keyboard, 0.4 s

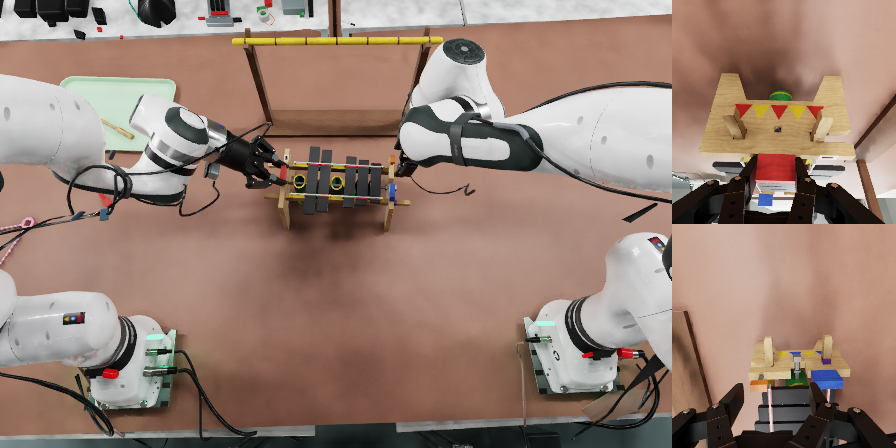R 137 852 485, -17 99 -2, -6 -3 -100, 72. L -151 890 473, 70 71 -3, 4 0 100, 41. Camera 1039, -2 93 36, 100 2 0

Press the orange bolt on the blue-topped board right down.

R> a9 r4 w8 l4 x70 L> x41
